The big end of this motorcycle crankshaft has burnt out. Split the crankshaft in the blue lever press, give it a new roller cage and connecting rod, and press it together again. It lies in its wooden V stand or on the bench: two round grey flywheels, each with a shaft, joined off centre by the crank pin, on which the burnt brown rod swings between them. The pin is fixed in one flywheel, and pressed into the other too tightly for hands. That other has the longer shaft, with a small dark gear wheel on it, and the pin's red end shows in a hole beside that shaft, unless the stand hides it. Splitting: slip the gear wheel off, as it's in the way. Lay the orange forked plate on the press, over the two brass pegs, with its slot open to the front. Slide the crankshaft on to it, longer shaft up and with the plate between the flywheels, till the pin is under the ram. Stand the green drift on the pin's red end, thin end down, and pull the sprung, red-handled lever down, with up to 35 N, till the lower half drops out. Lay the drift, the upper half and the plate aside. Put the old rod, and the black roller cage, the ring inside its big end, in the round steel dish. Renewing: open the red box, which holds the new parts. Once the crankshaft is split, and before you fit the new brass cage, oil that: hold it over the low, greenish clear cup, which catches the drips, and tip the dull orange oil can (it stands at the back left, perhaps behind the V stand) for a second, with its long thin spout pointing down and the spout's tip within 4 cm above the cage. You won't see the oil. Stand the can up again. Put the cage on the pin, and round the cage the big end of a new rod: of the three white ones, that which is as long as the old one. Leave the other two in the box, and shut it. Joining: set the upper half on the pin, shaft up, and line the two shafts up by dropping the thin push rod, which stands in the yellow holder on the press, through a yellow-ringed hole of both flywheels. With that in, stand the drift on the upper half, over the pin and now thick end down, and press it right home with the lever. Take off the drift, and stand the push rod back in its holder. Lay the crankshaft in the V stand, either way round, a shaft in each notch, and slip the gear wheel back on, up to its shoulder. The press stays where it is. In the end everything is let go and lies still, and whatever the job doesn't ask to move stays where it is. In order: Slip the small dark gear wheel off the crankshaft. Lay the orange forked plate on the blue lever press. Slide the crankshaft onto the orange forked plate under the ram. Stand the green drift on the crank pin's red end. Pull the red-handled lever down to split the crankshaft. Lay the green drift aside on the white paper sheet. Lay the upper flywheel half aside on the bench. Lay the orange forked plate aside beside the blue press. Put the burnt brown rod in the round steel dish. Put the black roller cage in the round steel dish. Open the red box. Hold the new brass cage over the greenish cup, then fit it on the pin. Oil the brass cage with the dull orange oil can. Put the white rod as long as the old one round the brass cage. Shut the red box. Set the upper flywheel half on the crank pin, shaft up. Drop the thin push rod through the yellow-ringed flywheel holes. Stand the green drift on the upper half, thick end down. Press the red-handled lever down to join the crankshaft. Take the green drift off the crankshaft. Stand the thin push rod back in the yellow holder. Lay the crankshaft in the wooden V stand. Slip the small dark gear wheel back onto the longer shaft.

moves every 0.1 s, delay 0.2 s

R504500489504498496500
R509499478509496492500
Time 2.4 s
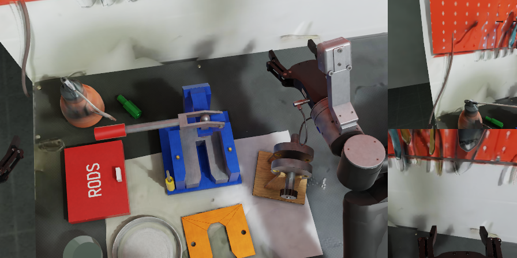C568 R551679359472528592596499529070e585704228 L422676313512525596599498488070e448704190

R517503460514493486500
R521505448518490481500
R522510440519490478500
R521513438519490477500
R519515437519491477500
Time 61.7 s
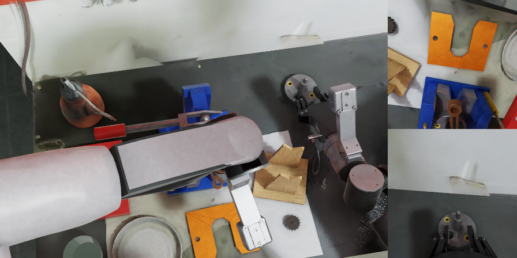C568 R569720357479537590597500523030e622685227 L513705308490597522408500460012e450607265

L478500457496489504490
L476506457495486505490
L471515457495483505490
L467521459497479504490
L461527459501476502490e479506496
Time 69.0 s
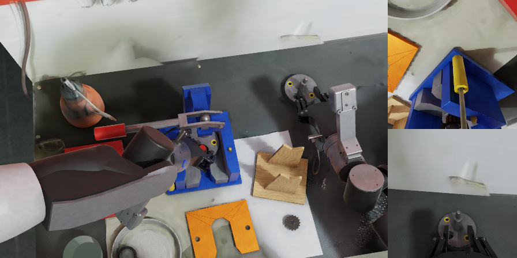C568 R569720357479537590597500523030e622685227 L511710320534586538425500567027e431611259

L499480492
L498485482501501501490
L495490467501504502490
L492492458501507503490e478495483
L486498456501509502490e473500480
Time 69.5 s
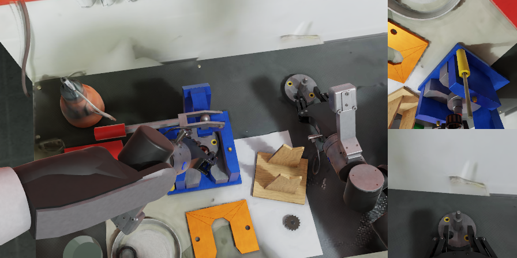C568 R569720357479537590597500523030e622685227 L511703313534586538427499569027e426606254

L484502456500511501490
L476510458499514501490
L470515461498516500490
L461524463497515499490e459526465
L457529464497515498490e457534459
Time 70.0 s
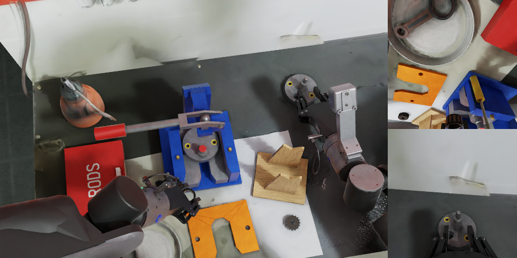C568 R569720357479537590597500523030e622685227 L501706291540587529447497584027e413608243

L462532465497512497490
L468531469499509496490
L480529479499505497490e483528476
L490529488e489529488
L498521496
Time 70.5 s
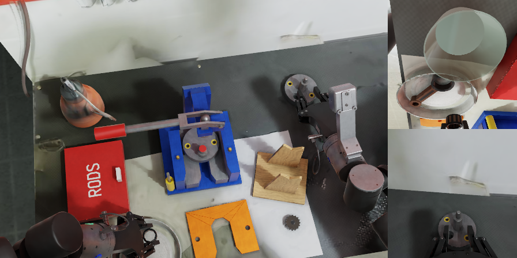C568 R569720357479537590597500523030e622685227 L484721276548586518467499594027e399619228

L500515499
L500506502501500500514
L500501501501500500509e496514493
L500500500501500500506e496513492
L501500499
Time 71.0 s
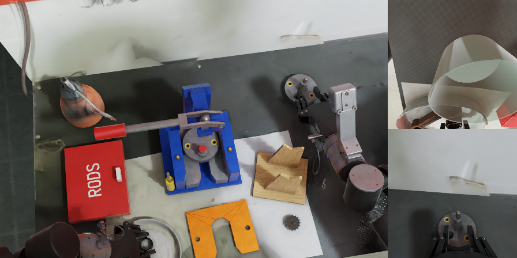C568 R569720357479537590597500523030e622685227 L483728275548586518467499594036e397626226

hold
L500498501
hold
hold
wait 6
L494489498
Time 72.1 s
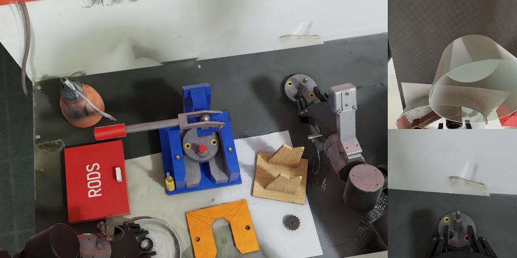C568 R569720357479537590597500523030e622685227 L484727275549586518467499594036e396628223

L488479496
L485478512
L485481526
L481483548500498501506e504498513
L480484560500498501506e509498525
L479491564501498501500
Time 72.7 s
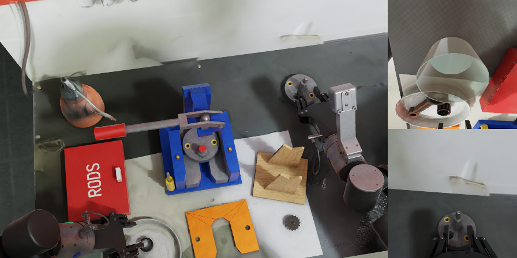C568 R569720357479537590597500523030e622685227 L476718283548586517466501594037e396626221

L479496561501498501500
L484501546
L490504532500498501500
L496504514
L500502504
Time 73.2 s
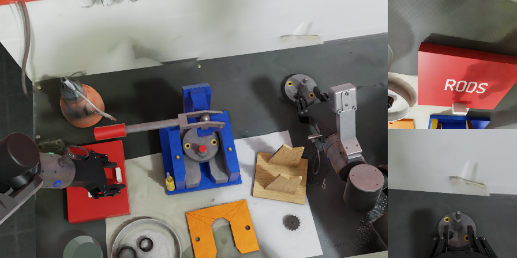C568 R569720357479537590597500523030e622685227 L467715309546586519463499593041e401625233

L502501499
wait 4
L504509499500507500500
L506518499500513500500
L504521499499513500500
L503520500499512500500
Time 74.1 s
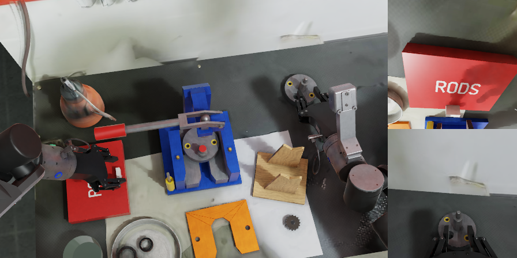C568 R569720357479537590597500523030e622685227 L468718309548586515472499596041e403625237

L501512500499506501478
L499505500499501501478
L499501500500500500486
L499501500500500500494
L499501500500500500494
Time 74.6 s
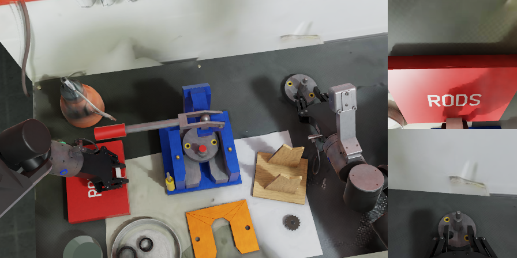C568 R569720357479537590597500523030e622685227 L469723309549586509482500598026e406627242

L498501500500500500494
L498501500500500500504
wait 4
L496489499500499500506
L494476499
L490468500500500499500
L488466500
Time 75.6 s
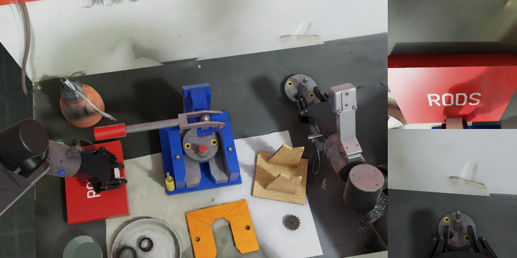C568 R569720357479537590597500523030e622685227 L468720309549586509481500598026e405626240

L482468500501500498500
L479470499
L475474499
L472477499502499499500
L469482498
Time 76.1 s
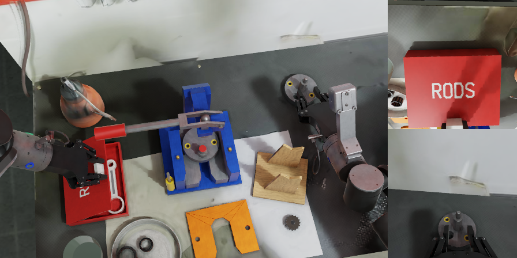C568 R569720357479537590597500523030e622685227 L459705307552585508483501598026e401622232

L467485498501499499500
L466490497501499499500
L464494497501499499500
L466500497
L468504497500499499500
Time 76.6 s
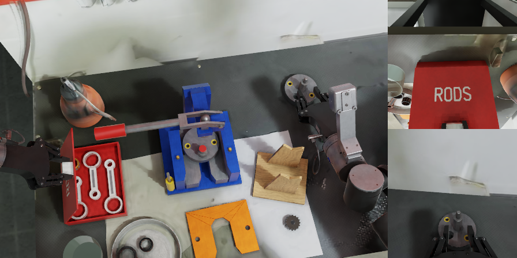C568 R569720357479537590597500523030e622685227 L443698305554584510483500599026e398621225

L474507497
L479509498
L488507499499499500514e501497500
L494506499499498501514e501496501
L500500500500500501510
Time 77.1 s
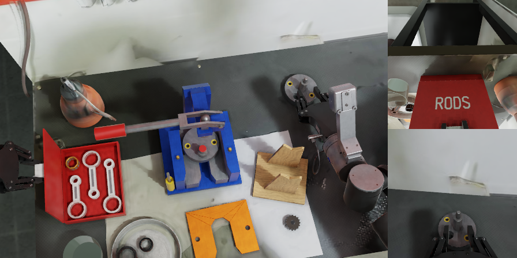C568 R569720357479537590597500523030e622685227 L432701303555583510482500598029e396622222

L502497501
L501499501
hold
L502499500
L502499500
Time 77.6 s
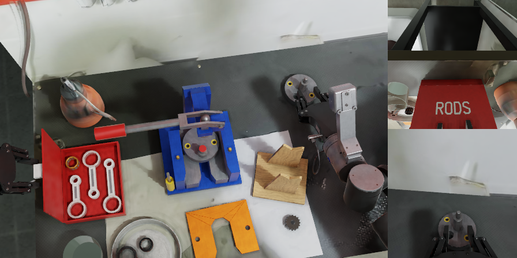C568 R569720357479537590597500523030e623685227 L432701303555583510481500598039e396621221

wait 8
R499484495500499500500 L497490500500492500500
R497469490500498500500 L493480499500485500500
R493460487501496500500 L493479504499482498500
R490462484501495500500 L495482508497482496500
R476465478501490500500 L497488517492478492500
R463469472502485500500 L499492526489474488500
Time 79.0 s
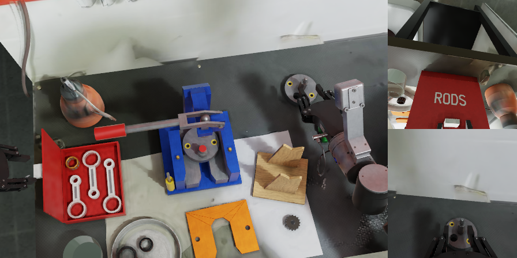C568 R566707352474538589596500528030e627680225 L430694304553582520459505591039e395621217

R455470467502482501500 L499498527486473488500
R453470465502481501500e508490496 L499501525485473487500
R453479463502481500500e505493497 L499502523485474487523
R453488462501481500500 L499504521484474487523
R451498457500480500500 L500504520484474487514
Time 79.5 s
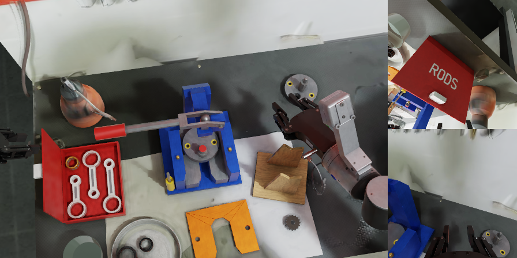C568 R544692335447534578583500556030e632674224 L431691317561574529427539556047e397622223

R449501455500479500500 L500506519484475486500
R447502455499480500500 L500507518484476485500
R446500458500481499500 L499509517483475485500
R440496466499484498500 L499509516483476485500
R437493473498488497500e462538530 L500510515483477484500
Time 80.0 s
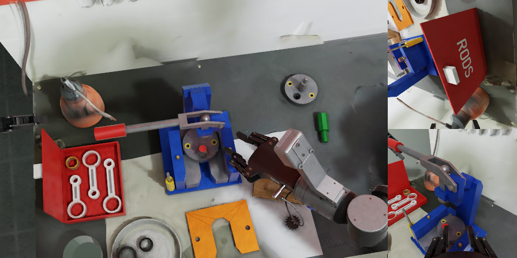C568 R518693312424536554557499582030e629675228 L432692327565565538428570503061e399626229

R432487478499490498500e450541536 L500511515483478483500
R430487479498491498500 L499514513482479483500
R434495486498493497500 L498515512481480483500
R438501493498495496500 L498515511480481482500
R441514502497498495500 L498516510480482481500
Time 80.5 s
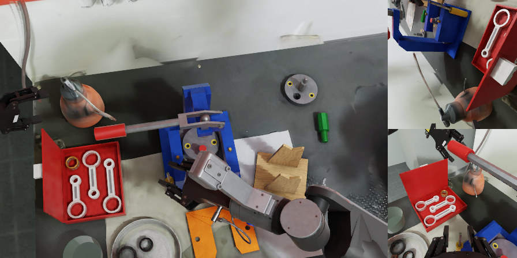C568 R487693300420546539543500590030e608690242 L433694336569554547465583456061e401630234

R440522509497500494500 L498517509479483481500e504519508
R441530511496501493500 L498517508479484481500e503524504
R441530512496501493500e442496523 L500511509480484478500
R448529512497500494500e452490522 L501511506479486479500
R455525514498500495500 L502510504479487479500
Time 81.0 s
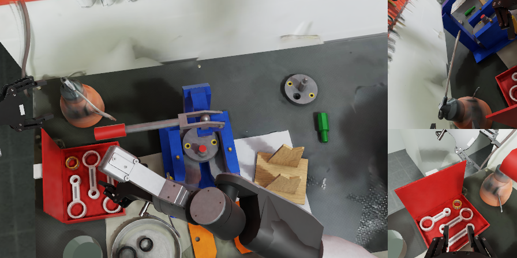C568 R459707304427558536544500590030e580694254 L433699342573544552515564424061e404636238

R469523518498499496500 L502508503480487480500
R478521520499497497500 L503508501481488481500
R488519522500497497500e491481522 L504506499482488481500e495513490
R490516519500497498500e493482519 L503506498482488481500e493511487
R495508512 L502502497486490484500
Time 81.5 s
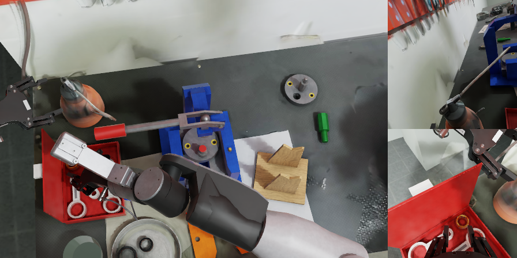C568 R444719313429563531541501591030e565689263 L435702344576535555551522417061e404642238

R498502504 L502503496490493489500
R497498499 L500501498495496495500
R498498499 L499502498
R498499499
R498499499 L498500500
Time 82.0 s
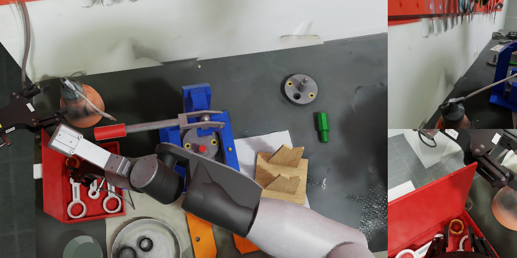C568 R443721316430564531540500591030e564686266 L437703343575530559561500421061e402644235

R498499499 L498500500
R498499499 L498500500
R498499499 L498500500
L498500500
L498500500
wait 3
R498506502500500500507
R495513504500500500507
R494516503500500500505
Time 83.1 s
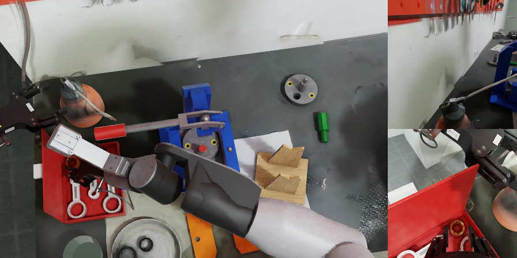C568 R442721316429564531540500592032e563686266 L436703344575531559562500421061e402644235

R494516503
R497510501500500500479
R500504500500500500479
R500500500500500500486
R500500500499500500489
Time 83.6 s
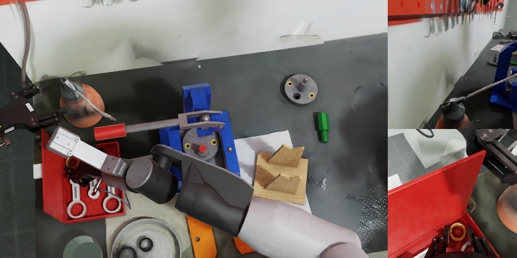C568 R440727317429563531540500592028e561685266 L436703344575531559562500421061e402644235

R500500500499500500489
R500500500500500500489
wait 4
R503491499
R506482497
R510476490
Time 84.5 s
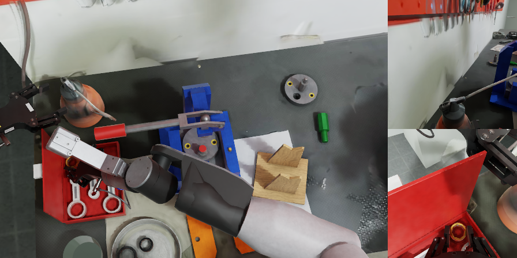C568 R440726317430564531540500592028e562686266 L436703344575531559562500421061e402644235

R514476483500500502490
R516478473500499503490
R519479469501499503490
R517481458501493504490
R516483451501487505490e537499499
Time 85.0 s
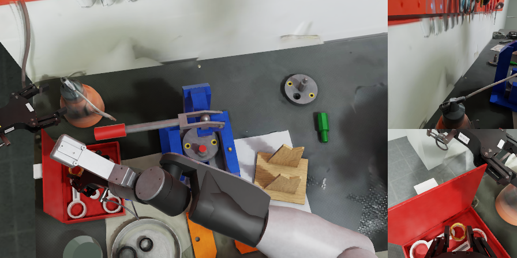C568 R447714307428562531539499592028e571688264 L436703343575531559562500421061e402644235

R515488446501485504490e537494502
R514489445502484503490
R506493446501483503490
R500498451501485502490
R498501464500489501490
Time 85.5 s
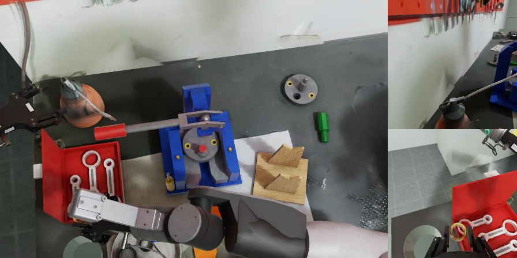C568 R452707279417555510513500599028e584688263 L436703343575531559562500421061e402644235

R498500474500492501490
R500501490501497500490
R500500497
hold
hold
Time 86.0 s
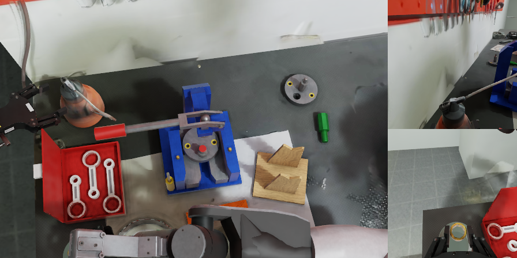C568 R451708268416554501501500600028e586687264 L436703343575531559562500421061e403644235

hold
L507503505
L514507510
L519507512
L518506512
L515505512
L515505511
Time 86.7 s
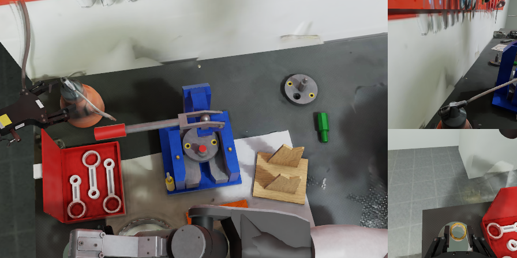C568 R451708268416554501501500600028e586687264 L441705348575531559562500421061e405646238

L509503506500500499472
L504501502500500499472
L501500501500500500482
L502500501500501500487
L502500500500501500487
